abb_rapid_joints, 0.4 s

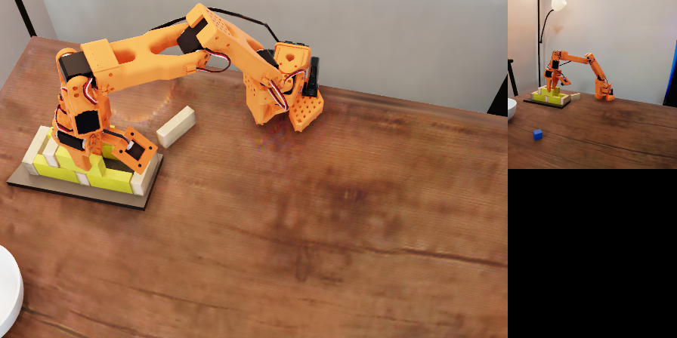R joints 51 37 -44 90 46, 172 -214 72, 5 -8 -100, -98 17 -7, 16. Camera 529 74 700, -52 -11 -84, -21 98 0
MoveAbsJ [51.4,37.3,-44.0,90.4,45.7], vmax, fine, tool0;
g_MoveTo 15.6;

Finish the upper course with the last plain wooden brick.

MoveAbsJ [51.7,35.3,-42.9,90.9,46.4], vmax, fine, tool0;
g_MoveTo 29.6;
